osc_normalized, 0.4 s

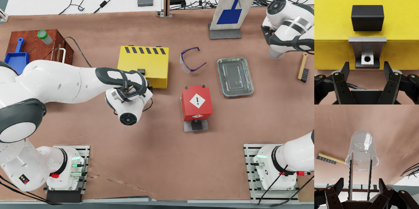R 622 -681 164, 14 -64 -76, 99 16 4, 81. L 402 130 83, 74 -6 -67, -8 -100 0, 66. Camera -39 5 1038, 32 4 -95, -1 -100 -5

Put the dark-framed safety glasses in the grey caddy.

[0.009, -0.006, -0.004, -0.005, -0.004, 0.002, -0.81, 0.001, 0.001, 0.000, 0.000, 0.000, 0.000, -0.50]
